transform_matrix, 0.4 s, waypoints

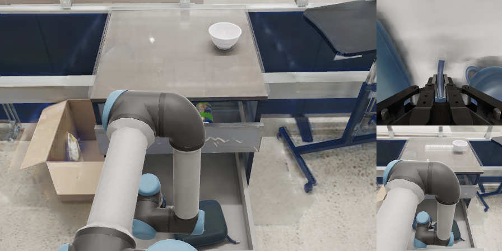R 522 79 -423, 20 -3 -98, 13 99 0, 9. Camera -283 -12 829, 72 -3 -69, -4 -100 0
matrix: -0.971 0.126 0.204 0.522 0.123 0.992 -0.025 0.079 -0.205 0.001 -0.979 -0.423; gripper: 0.009

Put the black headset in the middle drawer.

matrix: -0.971 0.125 0.206 0.523 0.123 0.992 -0.025 0.079 -0.207 0.002 -0.978 -0.438; gripper: 0.000
